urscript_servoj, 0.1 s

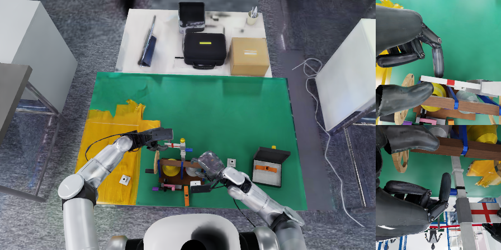R joints -29 -22 51 -101 36 12 10, 377 -31 212, 21 55 -81, 77 41 48, 34, tips 73 131 68, 40 134 144, 26 99 68, 2 107 71, -20 113 68. L joints -69 24 -72 -67 38 -28 19, 465 83 258, -41 -63 -66, -87 49 7, 9, tips 44 -128 75, 7 -123 143, -8 -97 68, -29 -99 69, -49 -98 67. Camera 79 14 1326, 41 -2 -91, -3 -100 1
servoj([-0.5061, -0.3758, 0.8840, -1.7541, 0.6250, 0.2088, 0.1696]) # right
rq_move(172) # right
set_thumb([0.073, 0.131, 0.068]) # right
set_index([0.040, 0.134, 0.144]) # right
set_middle([0.026, 0.099, 0.068]) # right
set_ring([0.002, 0.107, 0.071]) # right
set_little([-0.020, 0.113, 0.068]) # right
servoj([-1.2006, 0.4197, -1.2621, -1.1736, 0.6711, -0.4972, 0.3335]) # left
rq_move(231) # left
set_thumb([0.044, -0.128, 0.075]) # left
set_index([0.007, -0.123, 0.143]) # left
set_middle([-0.008, -0.097, 0.068]) # left
set_ring([-0.029, -0.099, 0.069]) # left
set_little([-0.049, -0.098, 0.067]) # left

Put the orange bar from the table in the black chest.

servoj([-0.6078, -0.3961, 1.0355, -1.7080, 0.7621, 0.2589, -0.0174]) # right
rq_move(162) # right
servoj([-1.1523, 0.4077, -1.2128, -1.1653, 0.6199, -0.5180, 0.3437]) # left
rq_move(248) # left
set_thumb([0.044, -0.128, 0.076]) # left
